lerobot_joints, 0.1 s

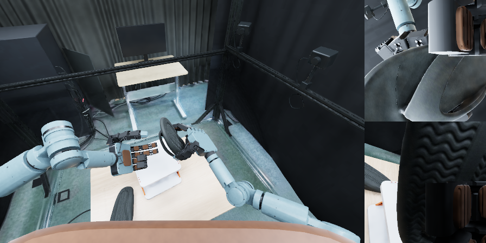R joints 125 -96 20 47 -106 -41 -1, 458 30 463, -14 74 -66, -99 -14 5, 96, tips -68 -56 117, -106 -173 114, -76 -174 113, -14 -82 62, 5 -92 53. L joints -140 -62 -34 110 -37 -83 19, 447 127 502, 19 -93 32, 20 -29 -94, 114, tips -78 58 117, -104 184 107, -80 197 103, -12 83 62, 8 92 53. Torso joints 263. Base. Camera 59 -2 978, 73 0 -68, 0 -100 -1
{"right_j1.pos": 124.9, "right_j2.pos": -96.4, "right_j3.pos": 20.4, "right_j4.pos": 47.2, "right_j5.pos": -106.1, "right_j6.pos": -40.9, "right_j7.pos": -1.5, "right_grip.pos": 66, "right_thumb_x.pos": -68.2, "right_thumb_y.pos": -56.4, "right_thumb_z.pos": 117.2, "right_index_x.pos": -106.0, "right_index_y.pos": -173.4, "right_index_z.pos": 113.5, "right_middle_x.pos": -75.7, "right_middle_y.pos": -174.3, "right_middle_z.pos": 113.5, "right_ring_x.pos": -14.2, "right_ring_y.pos": -81.7, "right_ring_z.pos": 61.6, "right_little_x.pos": 5.4, "right_little_y.pos": -91.9, "right_little_z.pos": 52.9, "left_j1.pos": -140.2, "left_j2.pos": -62.0, "left_j3.pos": -34.4, "left_j4.pos": 109.7, "left_j5.pos": -36.5, "left_j6.pos": -82.6, "left_j7.pos": 19.3, "left_grip.pos": 77, "left_thumb_x.pos": -77.6, "left_thumb_y.pos": 57.5, "left_thumb_z.pos": 117.3, "left_index_x.pos": -103.8, "left_index_y.pos": 184.4, "left_index_z.pos": 106.8, "left_middle_x.pos": -79.5, "left_middle_y.pos": 197.5, "left_middle_z.pos": 102.7, "left_ring_x.pos": -12.1, "left_ring_y.pos": 82.7, "left_ring_z.pos": 61.7, "left_little_x.pos": 8.3, "left_little_y.pos": 91.7, "left_little_z.pos": 53.0, "t1.pos": 262.9, "forward.pos": 0.0, "left.pos": 0.0, "turn_left.pos": 0.0}

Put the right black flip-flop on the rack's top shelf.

{"right_j1.pos": 124.9, "right_j2.pos": -96.4, "right_j3.pos": 20.4, "right_j4.pos": 47.2, "right_j5.pos": -106.1, "right_j6.pos": -40.9, "right_j7.pos": -1.5, "right_grip.pos": 30, "right_thumb_x.pos": -68.9, "right_thumb_y.pos": -56.3, "right_thumb_z.pos": 117.5, "right_index_x.pos": -106.3, "right_index_y.pos": -173.9, "right_index_z.pos": 113.3, "right_middle_x.pos": -75.8, "right_middle_y.pos": -174.5, "right_middle_z.pos": 113.4, "right_ring_x.pos": -14.2, "right_ring_y.pos": -81.7, "right_ring_z.pos": 61.6, "right_little_x.pos": 5.4, "right_little_y.pos": -91.8, "right_little_z.pos": 52.7, "left_j1.pos": -140.2, "left_j2.pos": -63.7, "left_j3.pos": -34.2, "left_j4.pos": 109.7, "left_j5.pos": -35.6, "left_j6.pos": -83.3, "left_j7.pos": 18.5, "left_grip.pos": 62, "left_thumb_x.pos": -76.3, "left_thumb_y.pos": 62.6, "left_thumb_z.pos": 115.0, "left_index_x.pos": -96.6, "left_index_y.pos": 170.1, "left_index_z.pos": 112.4, "left_middle_x.pos": -72.9, "left_middle_y.pos": 183.3, "left_middle_z.pos": 109.0, "left_ring_x.pos": -12.1, "left_ring_y.pos": 82.4, "left_ring_z.pos": 61.0, "left_little_x.pos": 8.3, "left_little_y.pos": 91.6, "left_little_z.pos": 52.8, "t1.pos": 262.9, "forward.pos": -0.2, "left.pos": 0.1, "turn_left.pos": 0.0}
